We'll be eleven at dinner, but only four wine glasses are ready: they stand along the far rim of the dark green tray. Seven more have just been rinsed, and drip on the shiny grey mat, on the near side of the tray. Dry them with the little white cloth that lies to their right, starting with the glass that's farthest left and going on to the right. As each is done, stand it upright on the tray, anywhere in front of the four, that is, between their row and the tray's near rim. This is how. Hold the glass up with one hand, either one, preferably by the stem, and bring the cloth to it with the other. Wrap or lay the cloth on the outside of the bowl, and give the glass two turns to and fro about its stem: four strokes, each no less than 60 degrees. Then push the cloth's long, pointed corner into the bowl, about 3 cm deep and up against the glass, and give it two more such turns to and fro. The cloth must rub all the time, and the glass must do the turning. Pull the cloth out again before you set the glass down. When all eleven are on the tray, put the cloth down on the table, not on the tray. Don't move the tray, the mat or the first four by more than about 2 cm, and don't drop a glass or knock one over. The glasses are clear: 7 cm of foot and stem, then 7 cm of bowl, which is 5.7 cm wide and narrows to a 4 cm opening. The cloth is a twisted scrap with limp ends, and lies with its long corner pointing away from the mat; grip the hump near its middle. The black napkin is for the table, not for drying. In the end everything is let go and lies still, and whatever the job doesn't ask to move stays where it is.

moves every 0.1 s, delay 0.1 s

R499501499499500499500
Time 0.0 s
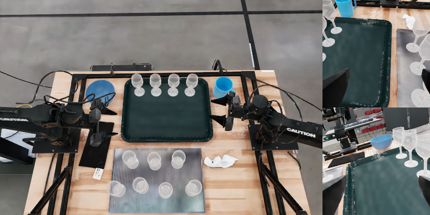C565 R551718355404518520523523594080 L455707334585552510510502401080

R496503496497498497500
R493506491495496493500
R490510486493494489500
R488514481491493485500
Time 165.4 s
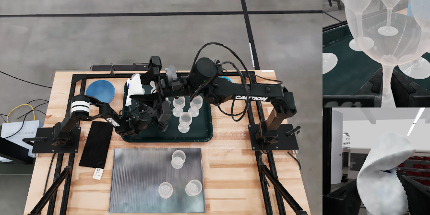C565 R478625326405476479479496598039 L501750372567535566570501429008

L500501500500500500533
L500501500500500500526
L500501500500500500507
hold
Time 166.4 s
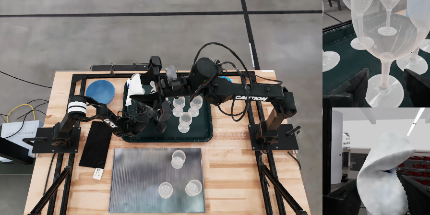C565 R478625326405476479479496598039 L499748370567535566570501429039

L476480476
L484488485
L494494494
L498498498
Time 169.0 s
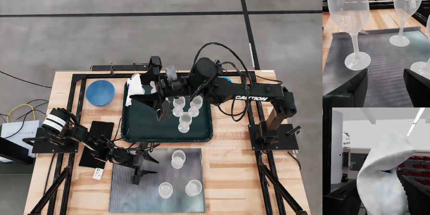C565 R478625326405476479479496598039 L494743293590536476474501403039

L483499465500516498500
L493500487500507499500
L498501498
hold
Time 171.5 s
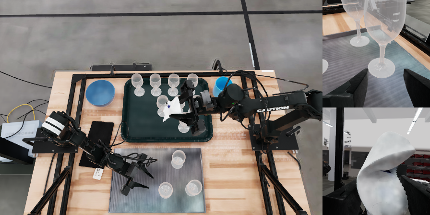C565 R504656326406475479479496598039 L489743280584535458455501411039

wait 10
L505502498
L510503495
L514504493
L514504493
L514504494
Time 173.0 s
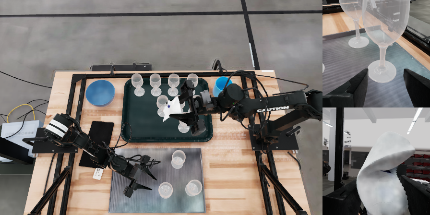C565 R504656326406475479479496598039 L493744279584535458455501411039

L511504495
L511503494
L512504494
L514504493
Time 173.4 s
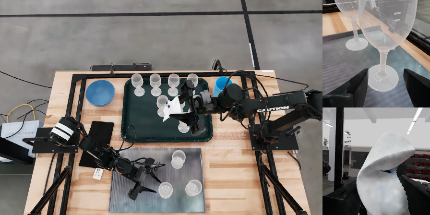C565 R504656326406475479479496598039 L497746276584535458455501411039

L514504493
L513504493
L512503494
L512502495500500499491
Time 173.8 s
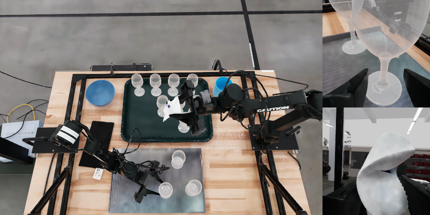C565 R504656326406475479479496598039 L502748274584535458455501411039

L512504494500500499491
L508502496500500500494
L505501498500500500493
L505501498500500500493
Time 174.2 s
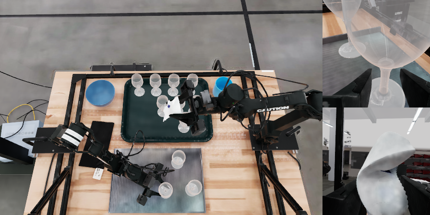C565 R504656326406475479479496598039 L506750272584535458455501411031

L504500498500500499471
L502500500500500500475
L501500501500499500487
L501500500500500500494
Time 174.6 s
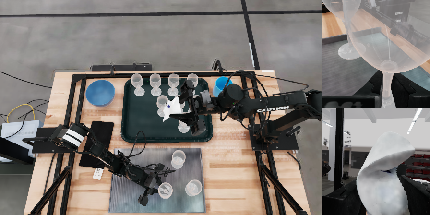C565 R504656326406475479479496598039 L507750271584535458455501411008

L501500500500500500494
L501500500500500500494
L498495502
L495491503
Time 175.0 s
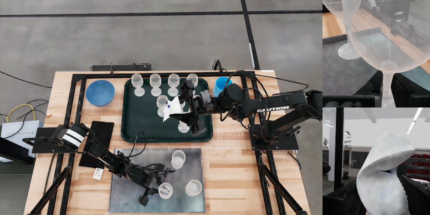C565 R504656326406475479479496598039 L507750272584535458455501411008

L492484508500497500494
L491477511500494500493
L488466522500491500494
L485458528500492500493
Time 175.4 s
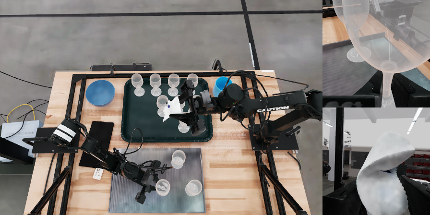C565 R504656326406475479479496598039 L504742275586535463460502409008

L486455535500492500493
L487457537500492500493
L489457538500492500493
L490457539500491500493
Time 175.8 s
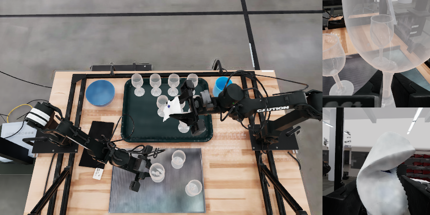C565 R504656326406475479479496598039 L498725288590535473470502405008

L490458540500492500493
L491458540500492500493
L492458541500492500493
L492458540500492500493
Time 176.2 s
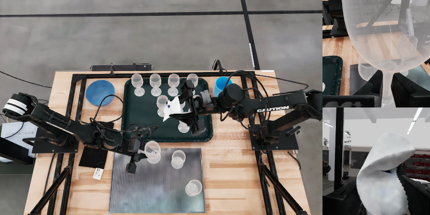C565 R504656326406475479479496598039 L495710303592535482480502402008

L492459541500492500493
L493459541500492499493
L493459542500492499493
L493458542500492500493
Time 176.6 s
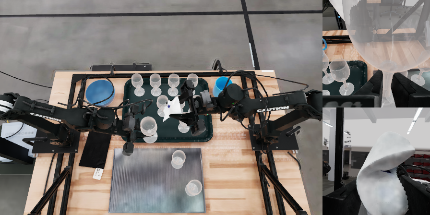C565 R504656326406475479479496598039 L492692321593535494493501400008

L496474525500495500493
L498492508
hold
hold
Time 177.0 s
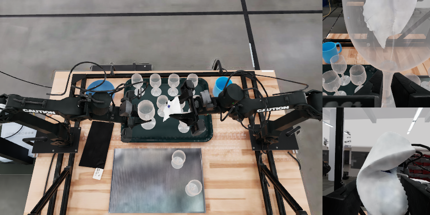C565 R504656326406475479479496598039 L490684330594535499499501400008

hold
hold
R495497500 L500498501499496497493
R490494501 L500500501498492495493
R487492501500499500500 L500499502497490493493
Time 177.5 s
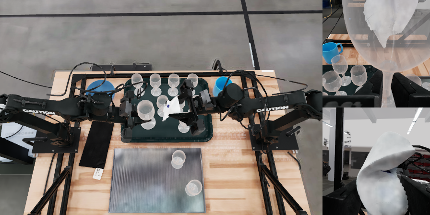C565 R503655326406475479479496598039 L490683330594533502502501400008

R491495501 L500499501498494495493
R492494501 L500500501498494495493
R490492501 L500500501497492494493
R488490500501499500500 L499499501497490493493
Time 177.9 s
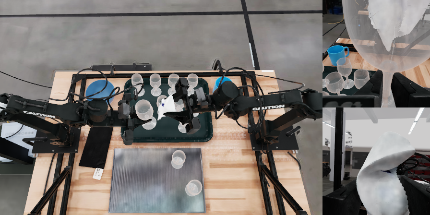C565 R499653326406475477478496597039 L490683330596526511512498401008

R491494500 L499499501498493495493
R491494501 L499499501498493495493
R489493501 L500501501497492495493
R488492500 L500500502497490493493
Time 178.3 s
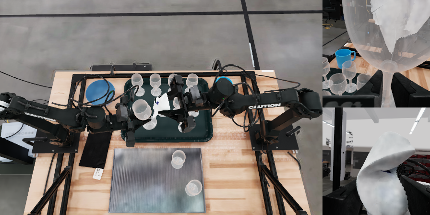C565 R495650326406475476477495597039 L490683330596518521523494403008

R492494501 L500499501498493495493
R492494501 L499500501498494496493
R490495501500499500500 L499500501498494496493
R491494501 L499500501498493495493
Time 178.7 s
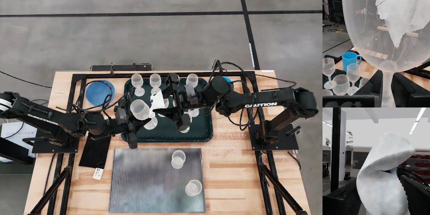C565 R491648326406475476477495597039 L490682331594512530532489406008

R492494501 L500500501498493495493
R494495500 L500500501498495496493
R494496500 L500500500498496497493
R494497500 L500501500499496497493
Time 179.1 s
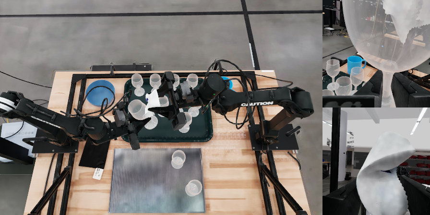C565 R488646326406475475476495597039 L489682331592507538539485409008

R494496501 L499500500499495497493
R494497501 L499500501499495497493
R495497501 L500501501498496497493
R496497500 L500499500498497497493
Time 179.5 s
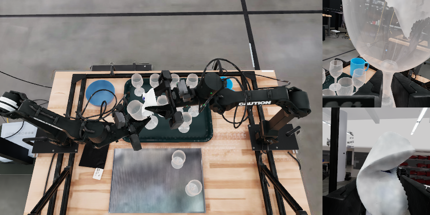C565 R486644326406475475476495597039 L489682331590503544544482412008

R496498500 L500501501499497498493
R496497501500499500500 L500500500499497498493
R497498500
L499500500498493495493
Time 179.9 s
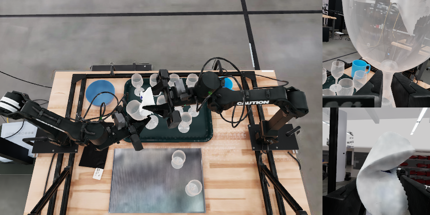C565 R484643327406475475476495597039 L489682332588501547547479414008

L499499502496487491493
L499499501501498493493
L500499499508512498493
L501500497511519500493
